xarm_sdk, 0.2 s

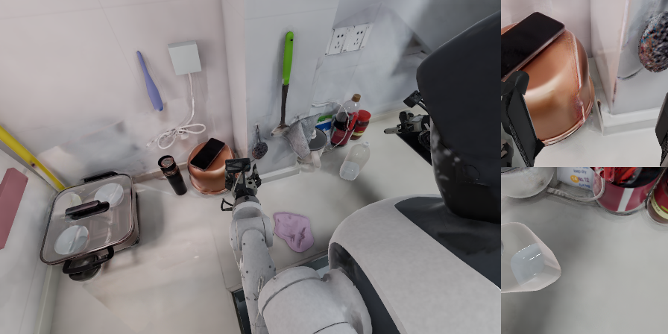R 455 -449 488, 75 31 -58, 38 -92 -1, 121. L 435 206 506, 96 -20 -17, -20 -98 -1, 79. Camera 18 320 1071, 58 -20 -79, -34 -94 -1
right.set_servo_cartesian([454.8, -449.0, 488.0, -179.5, -54.4, 22.0])
right.set_gripper_position(850)
left.set_servo_cartesian([435.1, 206.5, 506.3, -177.0, -80.2, -14.7])
left.set_gripper_position(557)

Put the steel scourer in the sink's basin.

left.set_servo_cartesian([436.4, 177.7, 505.6, -180.3, -81.3, -11.7])
left.set_gripper_position(550)
